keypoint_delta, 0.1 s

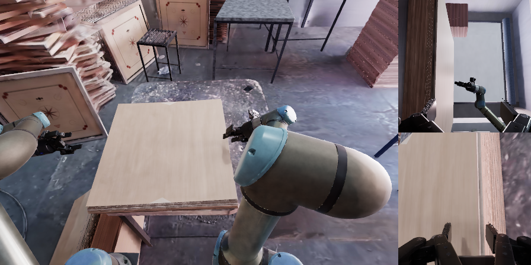R 129 776 611, -60 76 25, 79 62 3, 50. L -592 749 588, 98 -3 21, -3 -100 -1, 88. Camera 895, -2 77 64, 100 2 0

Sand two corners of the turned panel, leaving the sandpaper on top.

R506494502493497499514509500 L500500500500495499500504499
